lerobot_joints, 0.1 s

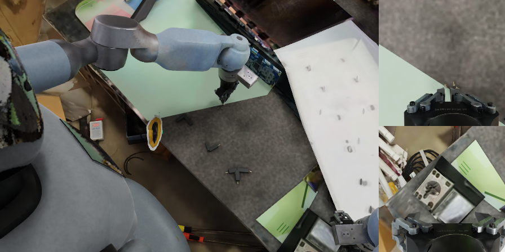R joints -2 29 -49 77 -26 32 -63, 459 -420 141, 0 0 -100, 62 78 0, 103. L joints 2 -79 48 -35 10 28 62, 585 139 29, 0 0 -100, -99 -10 0, 11. Camera 105 -222 1100, 27 31 -91, 76 -65 0
{"right_j1.pos": -2.2, "right_j2.pos": 28.7, "right_j3.pos": -48.5, "right_j4.pos": 77.2, "right_j5.pos": -25.8, "right_j6.pos": 32.2, "right_j7.pos": -63.4, "right_grip.pos": 99, "left_j1.pos": 1.8, "left_j2.pos": -78.8, "left_j3.pos": 47.8, "left_j4.pos": -34.8, "left_j5.pos": 10.1, "left_j6.pos": 28.3, "left_j7.pos": 62.3, "left_grip.pos": 11}

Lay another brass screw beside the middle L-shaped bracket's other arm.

{"right_j1.pos": -2.2, "right_j2.pos": 28.7, "right_j3.pos": -48.5, "right_j4.pos": 77.2, "right_j5.pos": -25.8, "right_j6.pos": 32.2, "right_j7.pos": -63.4, "right_grip.pos": 100, "left_j1.pos": 2.3, "left_j2.pos": -79.7, "left_j3.pos": 46.4, "left_j4.pos": -32.8, "left_j5.pos": 9.3, "left_j6.pos": 30.6, "left_j7.pos": 61.2, "left_grip.pos": 9}
